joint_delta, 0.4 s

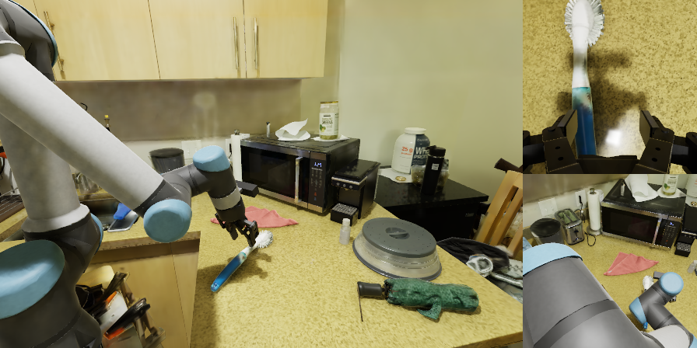R joints -207 -89 141 -157 -78 -38, -19 -449 125, 6 -32 -95, -97 -22 1, 58. Camera -520 -94 542, 71 -62 -33, -66 -75 -2

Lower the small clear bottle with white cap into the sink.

R558687246511382799499
